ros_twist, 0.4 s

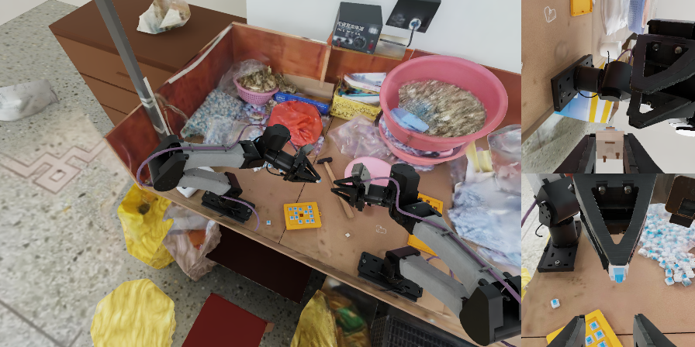R 119 -39 217, -2 96 -29, 100 1 -4, 25. L 125 32 210, 1 -96 -26, 5 -26 96, 13. Camera -353 0 928, 49 23 -84, 43 -90 0

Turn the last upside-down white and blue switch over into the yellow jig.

right_twist: {linear: {x: 0.001, y: -0.001, z: 0.005}, angular: {x: 0.02, y: 0.02, z: -0.02}}
right_gripper: {position: 0.025}
left_twist: {linear: {x: -0.007, y: -0.021, z: 0.015}, angular: {x: -0.11, y: -0.01, z: -0.02}}
left_gripper: {position: 0.005}
